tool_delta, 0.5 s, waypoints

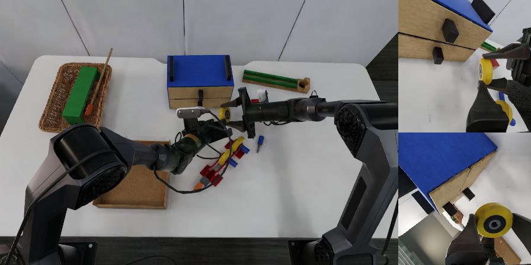R 116 651 420, -79 55 28, 28 72 -64, 58. L 77 628 374, 55 41 73, 78 -56 -28, 36. Camera 733, 3 88 47, 100 -3 0

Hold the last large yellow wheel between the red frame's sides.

R500500500500500500459 L501499517500500500501
